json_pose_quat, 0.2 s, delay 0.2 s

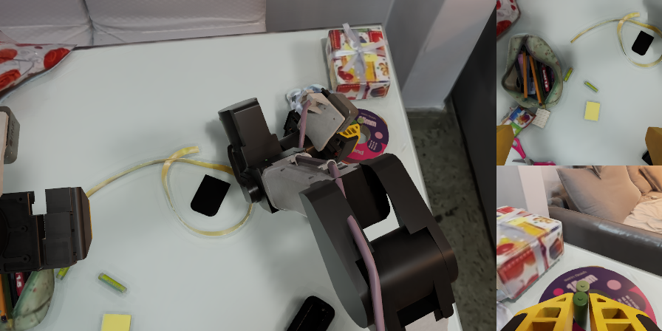R 499 -162 44, 48 -85 -21, -87 -50 2, 9. L 272 228 301, 44 0 -90, 0 -100 0, 94. Camera 60 32 786, 46 -4 -89, -9 -100 0
{"right": {"position": [0.499, -0.162, 0.044], "rotation": [0.322, 0.675, -0.384, 0.542], "gripper": 0.009}, "left": {"position": [0.272, 0.228, 0.301], "rotation": [0.001, -0.974, -0.002, -0.226], "gripper": 0.094}}

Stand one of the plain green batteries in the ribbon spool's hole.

{"right": {"gripper": 0.024}}
